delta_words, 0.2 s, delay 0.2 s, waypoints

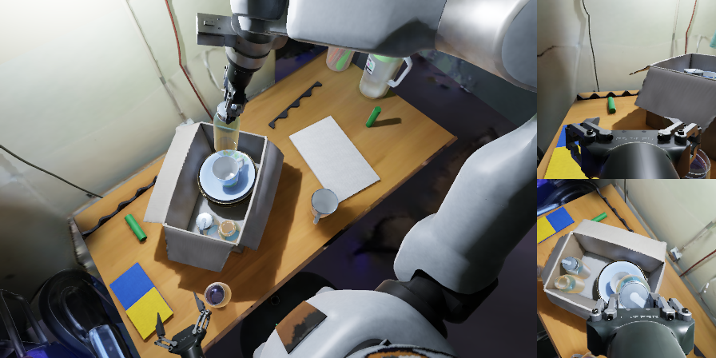R -98 544 400, -31 95 2, -12 -6 99, 45. L -248 813 -12, -48 27 84, 87 -2 50, 102. Camera 963, 0 92 39, 100 0 0

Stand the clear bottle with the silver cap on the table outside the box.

R left 2 down 15 away 45 tipaway 4 cw 4 tipright 1 close 45
